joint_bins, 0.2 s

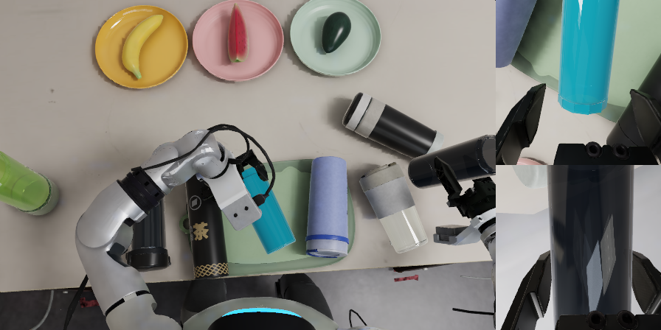R joints 20 -97 15 9 -65 3 -36, 299 -338 151, 91 28 -32, -14 91 38, 62. L joints -69 44 -63 10 -5 -21 -79, 267 20 96, -12 -37 -92, -40 87 -30, 79. Camera 76 16 939, 27 0 -96, -1 -100 0

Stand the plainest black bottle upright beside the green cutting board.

145 139 139 153 90 166 105 68 128 128 128 128 128 128 128 241
